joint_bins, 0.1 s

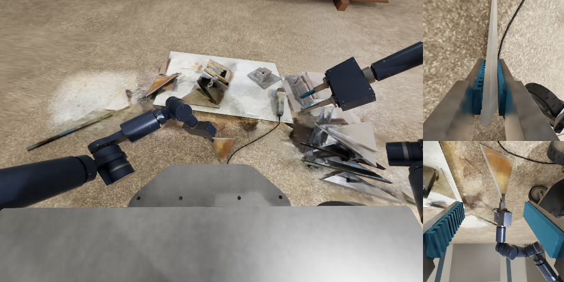R joints 160 -52 52 76 97 -99 -51, 519 -375 478, 5 64 -77, -100 8 0, 58. L joints -124 -107 145 -55 -41 68 -26, 494 -6 200, -9 -49 -87, -37 -79 49, 10. Torso joints 27. Base. Camera 153 -2 890, 44 -1 -90, -1 -100 1

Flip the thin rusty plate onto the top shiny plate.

129 124 137 126 123 120 132 158 126 129 128 128 128 131 128 0 128 128 128 128
